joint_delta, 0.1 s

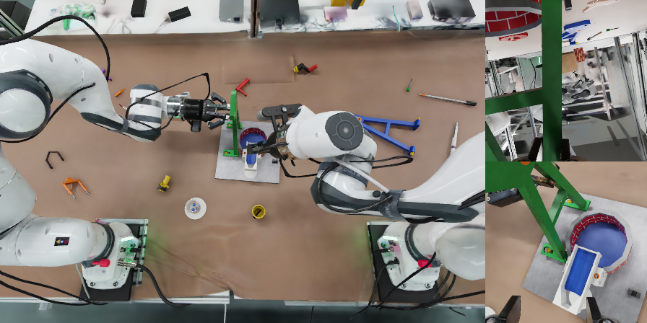R joints 23 -8 39 -142 -6 164 55, 271 -11 240, 28 38 -88, 29 -91 -30, 58. L joints 0 31 -22 -127 -100 104 -10, 430 76 192, -10 -100 1, 98 -9 19, 16. Camera -10 28 930, 33 2 -94, 0 -100 -3

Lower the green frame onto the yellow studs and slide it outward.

R500500500500500500500501 L500503501504500498500484
